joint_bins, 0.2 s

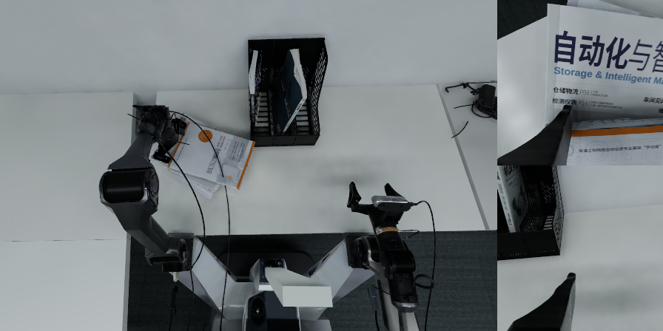R joints 3 -2 2 -7 24 10, 171 -299 156, 94 -2 -35, -5 -100 -7, 100. L joints 4 107 -71 4 56 -68, 352 324 82, 4 9 -100, 93 -36 0, 101. Camera -18 56 901, 34 1 -94, -2 -100 -2

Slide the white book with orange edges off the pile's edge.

128 128 128 128 128 128 253 128 128 128 128 128 128 255
